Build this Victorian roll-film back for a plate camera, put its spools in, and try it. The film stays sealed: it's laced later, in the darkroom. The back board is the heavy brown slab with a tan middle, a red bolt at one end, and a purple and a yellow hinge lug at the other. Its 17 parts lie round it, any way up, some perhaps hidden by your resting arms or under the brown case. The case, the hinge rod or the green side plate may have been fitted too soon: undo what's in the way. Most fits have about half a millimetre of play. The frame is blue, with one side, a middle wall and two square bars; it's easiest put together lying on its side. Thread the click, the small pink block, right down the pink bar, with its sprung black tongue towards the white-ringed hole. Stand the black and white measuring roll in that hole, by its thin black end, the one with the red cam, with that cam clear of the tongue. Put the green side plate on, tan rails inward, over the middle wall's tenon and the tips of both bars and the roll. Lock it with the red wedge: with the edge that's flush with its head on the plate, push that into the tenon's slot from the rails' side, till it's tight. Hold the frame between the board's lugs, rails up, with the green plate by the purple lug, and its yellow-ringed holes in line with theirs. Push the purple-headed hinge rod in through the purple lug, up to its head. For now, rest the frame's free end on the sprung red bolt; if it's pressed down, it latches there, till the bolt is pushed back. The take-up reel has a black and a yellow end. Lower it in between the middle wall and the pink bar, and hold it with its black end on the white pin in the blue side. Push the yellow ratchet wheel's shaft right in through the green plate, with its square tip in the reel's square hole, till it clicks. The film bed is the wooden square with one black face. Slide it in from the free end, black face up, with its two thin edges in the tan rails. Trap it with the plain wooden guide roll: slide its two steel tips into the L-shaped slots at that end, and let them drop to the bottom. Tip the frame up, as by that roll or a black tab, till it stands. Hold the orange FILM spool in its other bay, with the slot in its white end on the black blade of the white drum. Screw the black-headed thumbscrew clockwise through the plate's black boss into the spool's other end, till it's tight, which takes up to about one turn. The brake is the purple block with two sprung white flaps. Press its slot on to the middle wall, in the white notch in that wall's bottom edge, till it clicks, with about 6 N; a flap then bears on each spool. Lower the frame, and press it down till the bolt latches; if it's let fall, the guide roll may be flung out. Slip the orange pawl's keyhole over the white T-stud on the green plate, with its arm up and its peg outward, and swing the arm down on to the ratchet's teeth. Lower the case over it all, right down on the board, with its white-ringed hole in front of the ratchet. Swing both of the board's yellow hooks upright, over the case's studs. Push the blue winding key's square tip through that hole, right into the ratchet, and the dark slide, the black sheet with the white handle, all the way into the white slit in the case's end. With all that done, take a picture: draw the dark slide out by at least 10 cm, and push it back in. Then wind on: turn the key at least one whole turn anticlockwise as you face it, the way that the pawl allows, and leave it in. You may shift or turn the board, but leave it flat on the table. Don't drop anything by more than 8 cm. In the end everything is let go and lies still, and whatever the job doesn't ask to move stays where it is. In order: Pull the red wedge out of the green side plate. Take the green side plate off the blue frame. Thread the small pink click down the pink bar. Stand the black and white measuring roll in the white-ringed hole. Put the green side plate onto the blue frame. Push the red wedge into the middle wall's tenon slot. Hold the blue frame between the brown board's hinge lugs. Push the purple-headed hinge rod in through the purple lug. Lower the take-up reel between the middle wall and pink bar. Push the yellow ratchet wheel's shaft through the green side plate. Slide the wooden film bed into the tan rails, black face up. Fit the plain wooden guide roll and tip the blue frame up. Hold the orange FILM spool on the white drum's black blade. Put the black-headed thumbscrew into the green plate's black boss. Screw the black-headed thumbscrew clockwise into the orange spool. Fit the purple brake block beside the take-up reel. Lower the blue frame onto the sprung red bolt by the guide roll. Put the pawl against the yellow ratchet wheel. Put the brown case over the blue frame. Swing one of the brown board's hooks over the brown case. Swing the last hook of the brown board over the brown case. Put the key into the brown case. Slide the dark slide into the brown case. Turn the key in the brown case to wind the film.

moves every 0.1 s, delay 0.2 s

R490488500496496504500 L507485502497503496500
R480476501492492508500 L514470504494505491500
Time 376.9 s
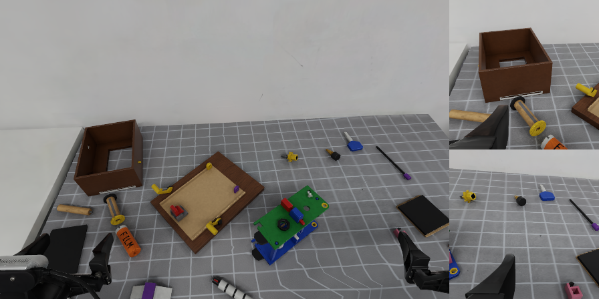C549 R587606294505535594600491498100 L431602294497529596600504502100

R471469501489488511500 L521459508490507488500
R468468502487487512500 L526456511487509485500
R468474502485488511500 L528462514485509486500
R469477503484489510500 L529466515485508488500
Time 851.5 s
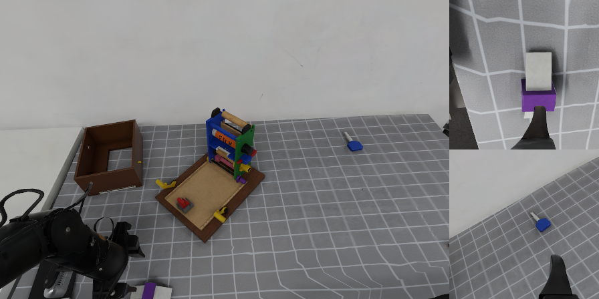C549 R590572318517556581588529461040 L450632285522598505505494600052

R502500501 L502504481492499498500
L502504484493499498500
L501503486494499499500
L500503488494500499500
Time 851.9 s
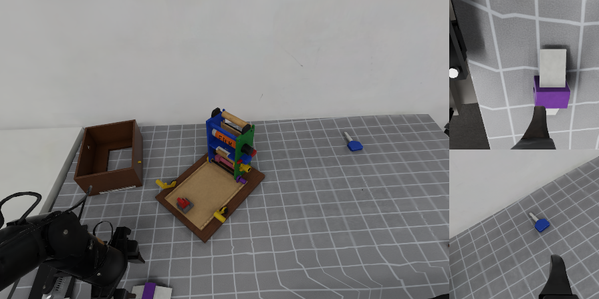C549 R590572318518556581588528461040 L450632282523597502505497600052

L500504488494500499500
L500504489495500499500
L501504489495499499500
L501503490495499499500
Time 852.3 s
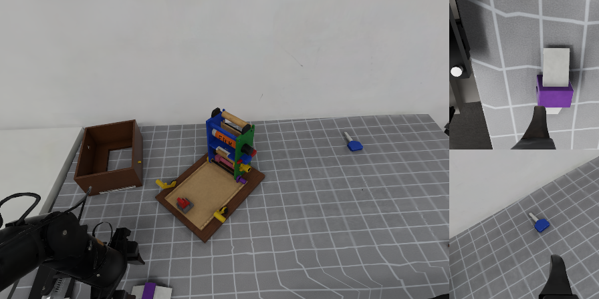C549 R590572318518556581588528461040 L450632281523597501505498600052

L500502493497499500500
L500501496
hold
hold
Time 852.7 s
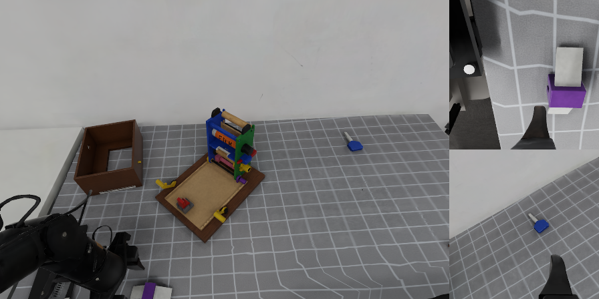C549 R591572318518556581588528461040 L450632279524597498505501600052

hold
L501503500
L502506500500501500500
L502507501
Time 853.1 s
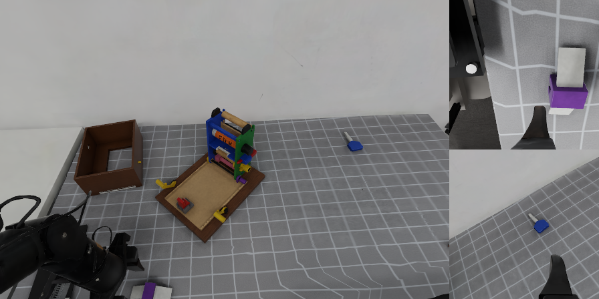C549 R591572318518556581588528461040 L450633279524597497504502600052

L503508502
L503509504
L503508504
L504508504
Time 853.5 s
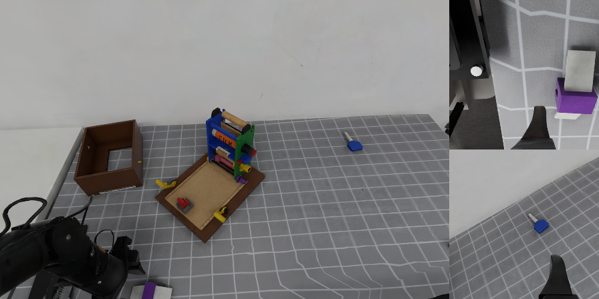C549 R591572318518556581588528461040 L451635277524597495503504600052

L504508503
L503508503
L503508503
L503508504
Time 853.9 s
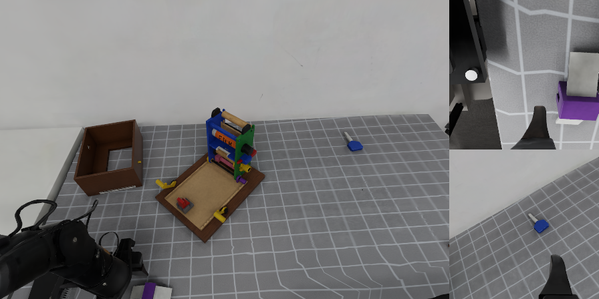C549 R591572318518556581588528461040 L451637277524597495503504600052

L503508503
L503508503
L503508503
L503508503
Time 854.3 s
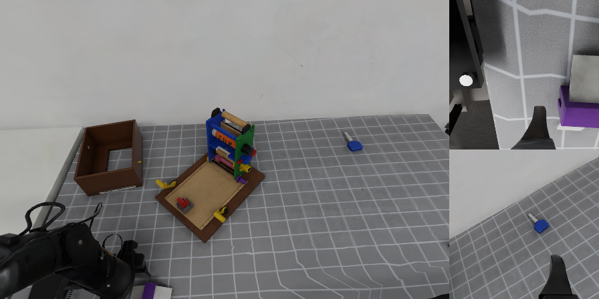C549 R591572318518556581588528461040 L452640277524597495503504600052

L502507503
L502506503
L502504503
L501502503
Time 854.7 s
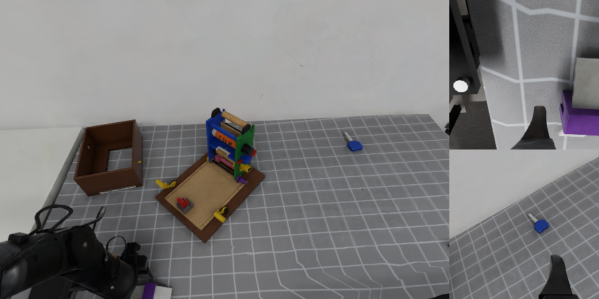C549 R591572318518556581588528461040 L453642277524597496503504600052

L501501503
L501501503
L501501503
L500501502
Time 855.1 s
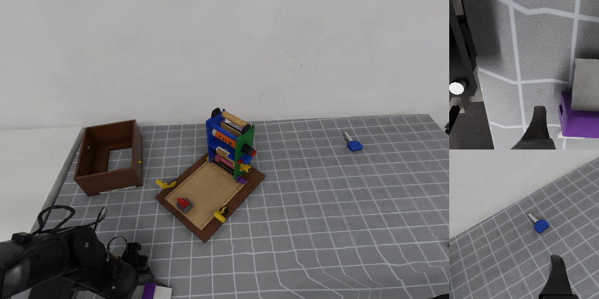C549 R591572318518556581588528461040 L453642278524597496504503600052

hold
hold
L500500500499500500460
L500500500499500500460
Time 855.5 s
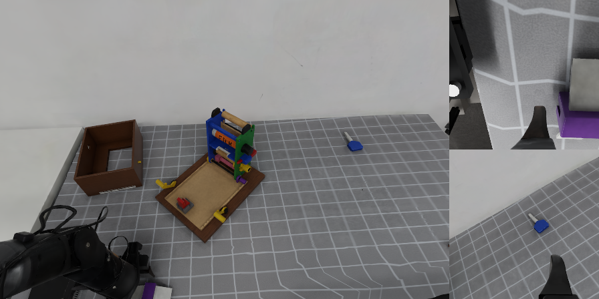C549 R591572318518556581588528461040 L453643278524597497505502600052

L500500500500500500464
L500500501500499500470
L500500501500499500470
L500500500500500500470
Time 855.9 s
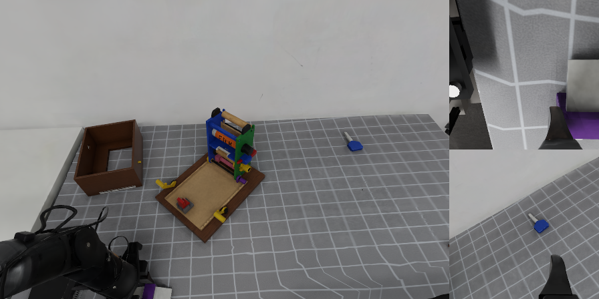C549 R591572318518556581588528461040 L453643278524597497505502600031

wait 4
L500488502
L500477503501502500490
L496472515507507502490
L493473524511512505490
L490475532515515507490
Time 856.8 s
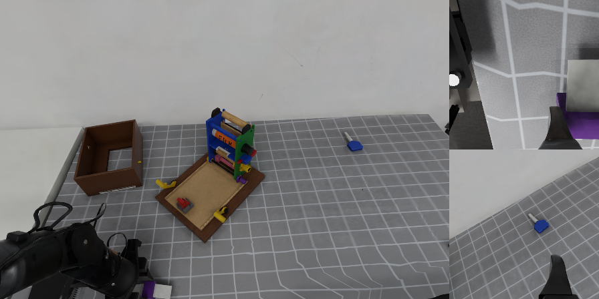C549 R591572318518556581588528461040 L453639279524597498505501600031

L489475534516515508490
L489477534516516508490
L490479534517517509490
L491484535517517509490
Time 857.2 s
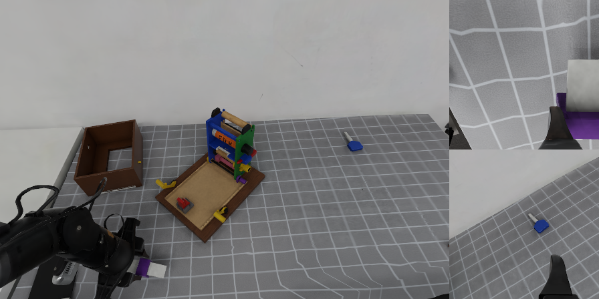C549 R591572318518556581588528461040 L450632289518598509520488597031

L492488538518517509490
L494490540519517509490
L496492540518518509490
L498492539518518509490
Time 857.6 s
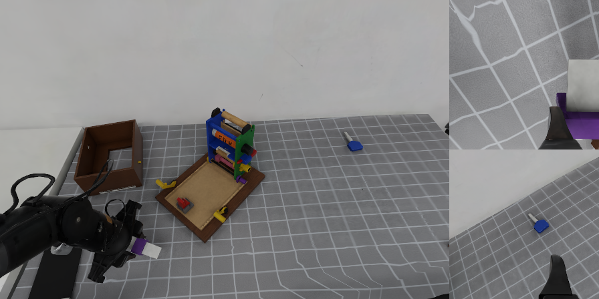C549 R591572318518556581588528461040 L447629300512597522538475589031

L499492539518518509490
L501491539518518509490
L503489538518518509490
L506488537517519509490
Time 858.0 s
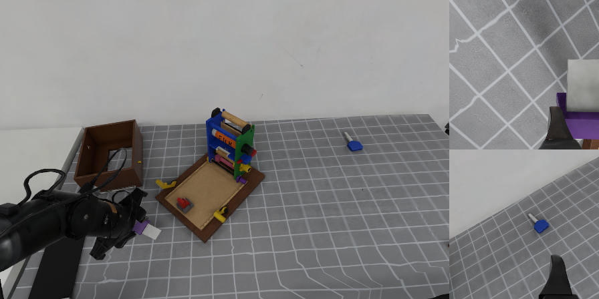C549 R591572318518556581588528461040 L445628311508593536556466575031

L507487536517519509490
L509486535517519509490
L511485534518519509490
L513485532518519508490
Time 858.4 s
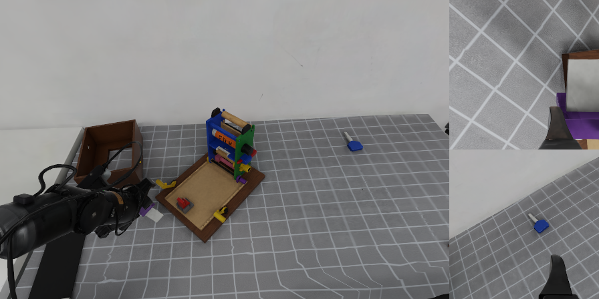C549 R591572318518556581588528461040 L446627322508587549572461557031

L515484531518519508490
L517484530517519507490
L518483529517519507490
L519483527518519507490
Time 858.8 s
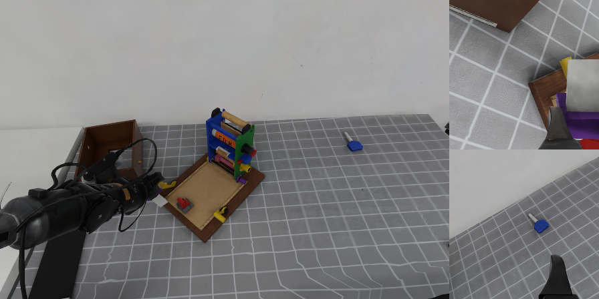C549 R591572318518556581588528461040 L449625331512579560585461535031

L520482525518519508490
L521481524518518507490
L523481522518518506490
L525481520518518505490
